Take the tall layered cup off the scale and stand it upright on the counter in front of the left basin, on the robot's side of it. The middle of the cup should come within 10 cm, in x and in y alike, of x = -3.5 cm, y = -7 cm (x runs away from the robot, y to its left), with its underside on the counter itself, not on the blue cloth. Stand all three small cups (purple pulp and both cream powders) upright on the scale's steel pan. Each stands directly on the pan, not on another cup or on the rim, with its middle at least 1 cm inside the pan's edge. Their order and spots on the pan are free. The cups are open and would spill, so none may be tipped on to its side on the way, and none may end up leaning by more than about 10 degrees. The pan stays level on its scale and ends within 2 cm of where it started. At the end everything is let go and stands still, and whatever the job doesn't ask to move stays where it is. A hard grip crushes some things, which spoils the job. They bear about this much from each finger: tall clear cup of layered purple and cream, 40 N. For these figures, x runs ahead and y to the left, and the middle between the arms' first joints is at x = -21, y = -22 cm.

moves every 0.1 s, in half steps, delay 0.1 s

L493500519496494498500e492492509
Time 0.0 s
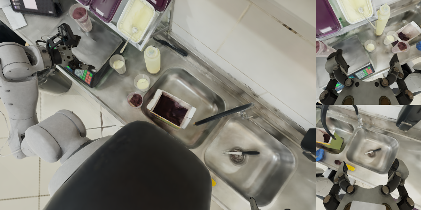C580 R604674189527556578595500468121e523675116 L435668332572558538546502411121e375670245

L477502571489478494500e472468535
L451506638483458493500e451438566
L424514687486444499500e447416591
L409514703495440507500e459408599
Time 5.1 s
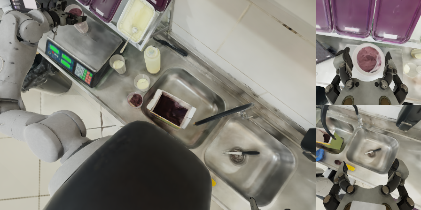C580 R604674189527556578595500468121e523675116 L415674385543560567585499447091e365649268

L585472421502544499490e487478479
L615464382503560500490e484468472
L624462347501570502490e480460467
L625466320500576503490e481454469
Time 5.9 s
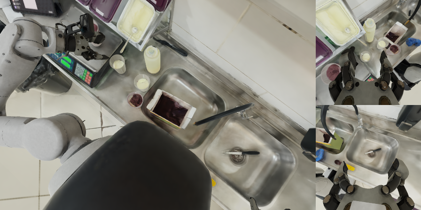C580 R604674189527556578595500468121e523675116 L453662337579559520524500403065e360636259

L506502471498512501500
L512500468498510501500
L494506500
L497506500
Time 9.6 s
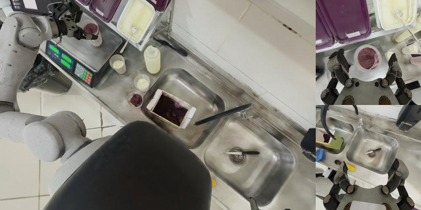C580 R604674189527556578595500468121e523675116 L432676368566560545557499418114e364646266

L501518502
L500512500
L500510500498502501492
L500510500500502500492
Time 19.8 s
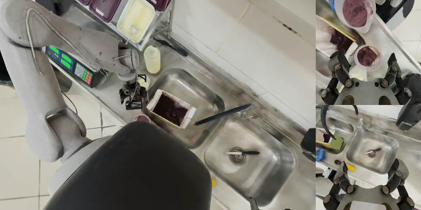C580 R604674189527556578595500468121e523675116 L473711287507586449400502491111e424592313

L498516504499500498490
L501514504499500498490
L501510502500500500460
L501504502500500500461
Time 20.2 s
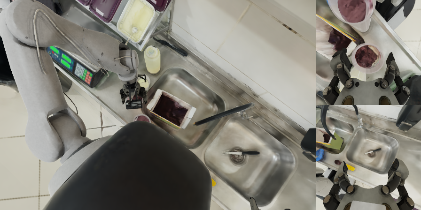C580 R604674189527556578595500468121e523675116 L473714288507586449400502491091e425594314

L501500502500500500472
L500500500500500500477
L500500500500500500477
L500500500500500500477
L500494500
L500488500
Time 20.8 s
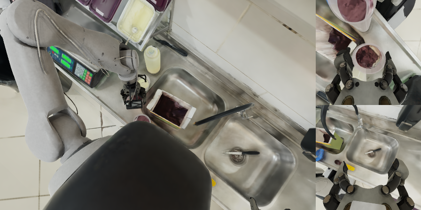C580 R604674189527556578595500468121e523675116 L473714288507586449400502491088e424593314

L495482497
L486478493
L482476492
L482476492
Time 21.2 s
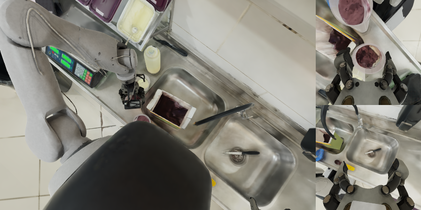C580 R604674189527556578595500468121e523675116 L471710287506586449400502491088e421591313

L482476492
L489484494
L497492497
hold
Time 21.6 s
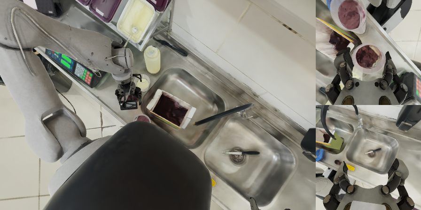C580 R604674189527556578595500468121e523675116 L469707286507586449400502491088e418589311

hold
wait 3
L498498501500498500490e500496497
L492492509501490504490e499486490
L486482523502478509490e496470480
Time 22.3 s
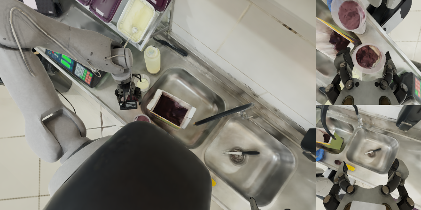C580 R604674189527556578595500468121e523675116 L468706286507586449401501488088e417587309

L476474537505466512490e491456468
L471464549506456513490e486444456
L468454557508446512490e481438445
L467446566509438511490e475436434
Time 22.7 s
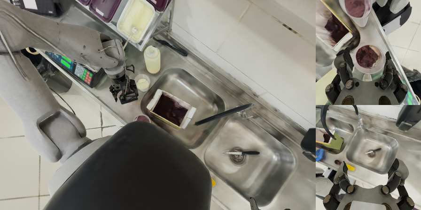C580 R604674189527556578595500468121e523675116 L464699294515588455409494459088e415578301

L465440570509432508490e468440424
L467434571508428501490e463446418
L465430570509428495490e461452415
L466430567508432491490e461462415
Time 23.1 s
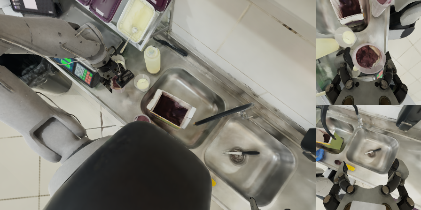C580 R604674189527556578595500468121e523675116 L458687307533590470441495420088e408568287

L469434559508438488490e462474422
L474444549507448486490e466482434
L478456535502460487490e474490449
L484472522502476493490e484494469
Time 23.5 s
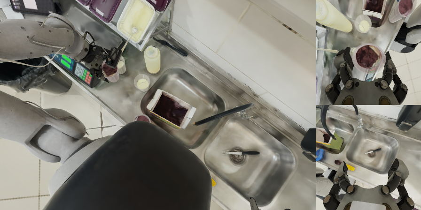C580 R604674189527556578595500468121e523675116 L453675316549587488474501404088e402563275

L494488511503490497490e494498487
L498496504
hold
hold
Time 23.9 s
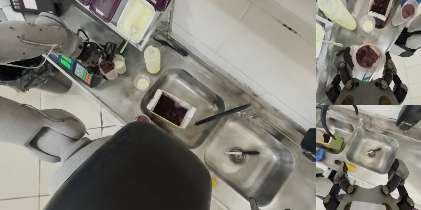C580 R604674189527556578595500468121e523675116 L453674317550586491478503403088e401563273

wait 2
L496500517500494500490e501502507
L489504555500482500490e501508523
L474508602500466500490e501518544
L455514637500454500490e503526558
L434520658500446500490e502534567
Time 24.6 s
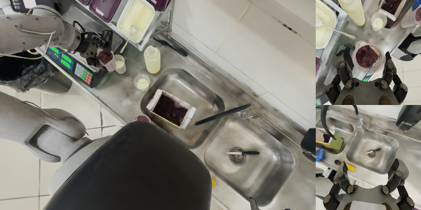C580 R604674189527556578595500468121e523675116 L449675335552586502500503400088e401566279

L415528661498442501490e501540568
L406530648498442501490e500544564
L405528622500448503490e498542552
L417522593500460503490e497534539
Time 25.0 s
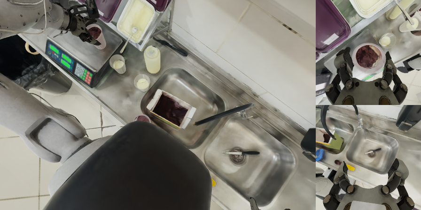C580 R604674189527556578595500468121e523675116 L432680365547586522539502408088e401573290

L445514556500476503490e498524525
L476508521498490501490e499510511
L494502505
hold
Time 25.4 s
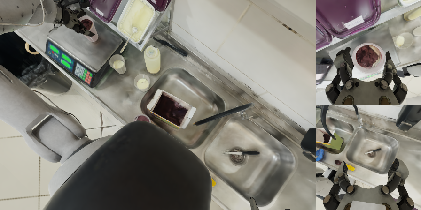C580 R604674189527556578595500468121e523675116 L425681372543586526548502413088e401577294

hold
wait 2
L500510500
L501518502502502499490
L501518502
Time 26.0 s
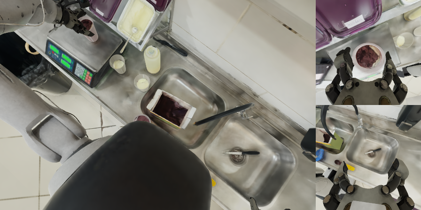C580 R604674189527556578595500468121e523675116 L425683372544586526548502412088e400578295

L501512502
L501508502
L500504500501500502523
L500504500500500500523
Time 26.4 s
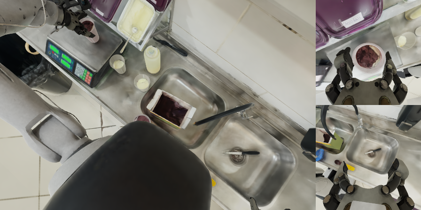C580 R604674189527556578595500468121e523675116 L425685373544586527548503412090e400579296

L499504498498500501519
L499504498
hold
hold
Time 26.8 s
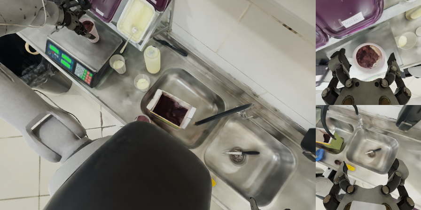C580 R604674189527556578595500468121e523675116 L425685372544586527548503412109e400578295

hold
L496490495
L491480492
L486474493
L486472493
L486472493e489490481
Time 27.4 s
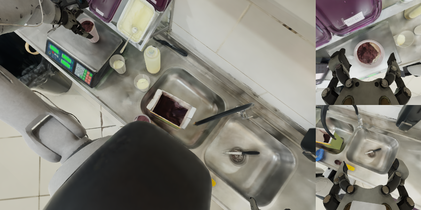C580 R604674189527556578595500468121e523675116 L423680371543586526548503412109e400577293

L493482495e487496485
L499494498
hold
hold
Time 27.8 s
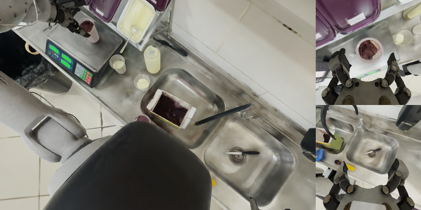C580 R604674189527556578595500468121e523675116 L422678371543586527548503412109e399575291

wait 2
L500500497503502503500e506494498
L502494496510510512500e525478492
L506486489519522525500e553458485
L517482477526536533500e582446479
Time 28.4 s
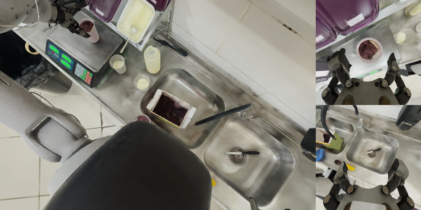C580 R604674189527556578595500468121e523675116 L423677370538587531541514410109e405571289

L531484460526548536500e605444475
L543492436520556535500e617450470
L550502417513562531500e620462467
L549510407507560526500e610474468
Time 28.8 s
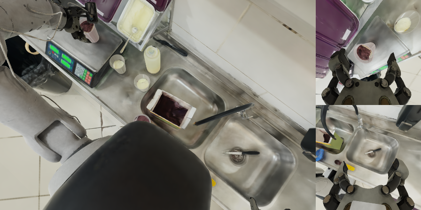C580 R604674189527556578595500468121e523675116 L431674360531589533498535406109e423562284

L537514412499548520500e590486472
L523510438496530511500e557494483
L506506473498512504500e523498493
L499502493
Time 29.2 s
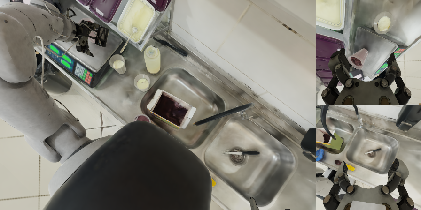C580 R604674189527556578595500468121e523675116 L436676348529592525474533410109e437560281

hold
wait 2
L512518495495512507500e512508514
L535560488487538522500e532528543
L563606477478566532500e554554575
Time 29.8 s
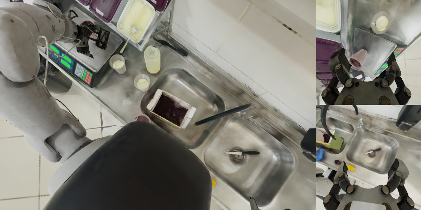C580 R604674189527556578595500468121e523675116 L438680347525595519461528412109e440563285

L579634466472580535500e562574589
L575632461474574528500e554580580
L555594468481550514500e536560554
L525544483491520505500e515528524
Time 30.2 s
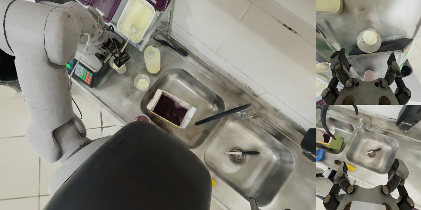C580 R604674189527556578595500468121e523675116 L450704341509599494421503439109e449573297

L507510496
hold
hold
hold
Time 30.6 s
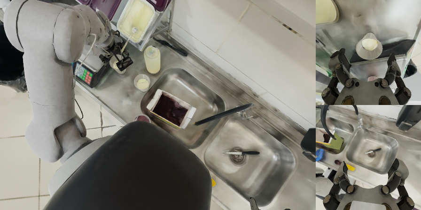C580 R604674189527556578595500468121e523675116 L451705340508599493420503440109e450577299

L503512497
L503524497
L502532493
L502530496
L502530496
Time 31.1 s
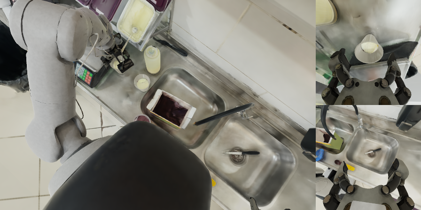C580 R604674189527556578595500468121e523675116 L451710339508599493420503440109e451579301

L502522496
L502516496499500498492
L503514500500500497492
L501508502502500499460
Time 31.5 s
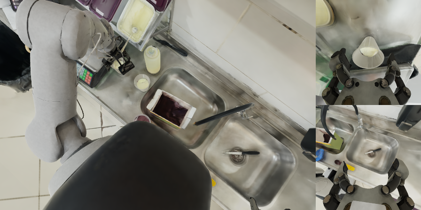C580 R604674189527556578595500468121e523675116 L451713339509599493420503440103e451581303

L501504502500502500461
L502500499500502500473
L502500499500500500479
L502500499500500500479
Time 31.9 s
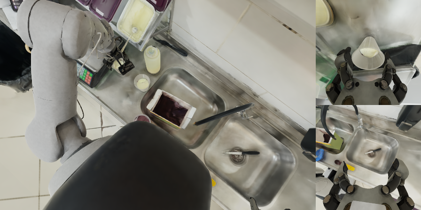C580 R604674189527556578595500468121e523675116 L451714339509599493420503440085e451581303

L502500499500500500479
L502494499
L500488500
L496480498
L489476494
L488474489
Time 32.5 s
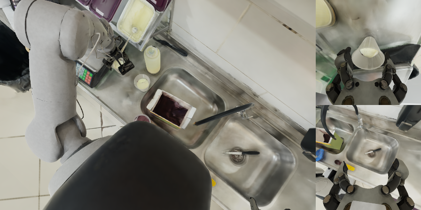C580 R604674189527556578595500468121e523675116 L451711338509599493420503440085e450579301

L488472489
L488472489
L486472491
L486472491
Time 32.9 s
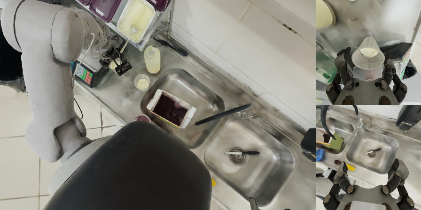C580 R604674189527556578595500468121e523675116 L449706335509599493420503440085e449575298

L490480495
L491480492
L488478489
L488474489
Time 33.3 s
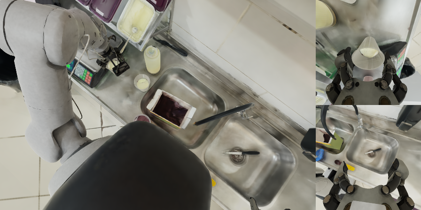C580 R604674189527556578595500468121e523675116 L447702333509599493420503440085e448571295

L486472491
L486472491
L486472491
L488472489
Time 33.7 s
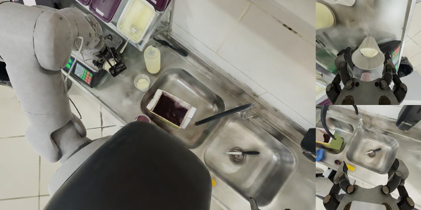C580 R604674189527556578595500468121e523675116 L445697331509599493420503440085e447568291

L492480494
L492482494
L489478491
L486474491
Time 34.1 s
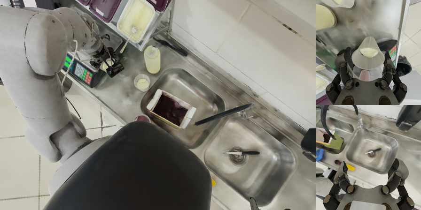C580 R604674189527556578595500468121e523675116 L443693329509599493420503440085e446565287

L486472491
L488472489
L488472489
L488472489
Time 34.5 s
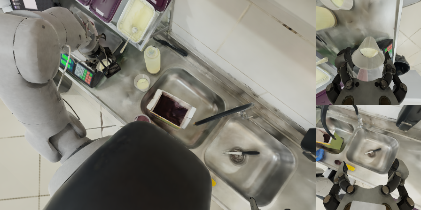C580 R604674189527556578595500468121e523675116 L441688326509599493420503440085e445562282

L489482494
L494492500
hold
hold
